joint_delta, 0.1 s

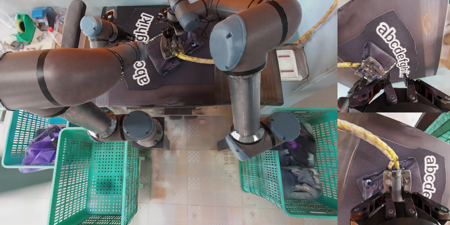R joints 116 -54 90 -128 -84 9, 540 158 145, 0 10 -99, -31 95 10, 31. L joints 94 -86 136 -169 -103 23, 488 386 241, 49 -19 -85, 37 93 0, 44. Camera -134 98 1036, 25 8 -96, 2 -100 -8

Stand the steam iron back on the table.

R500488494513500500470 L500500500500500500499
